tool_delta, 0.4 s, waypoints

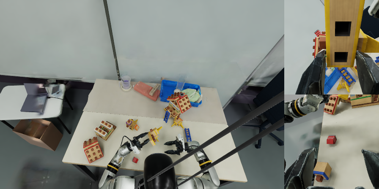R 174 877 328, -97 23 1, 9 33 94, 56. L 60 800 368, 85 -33 41, 53 63 -57, 31. Camera 1016, 2 75 66, 100 -3 0

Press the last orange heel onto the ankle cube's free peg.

R463496486501452469500 L500500500500500500469
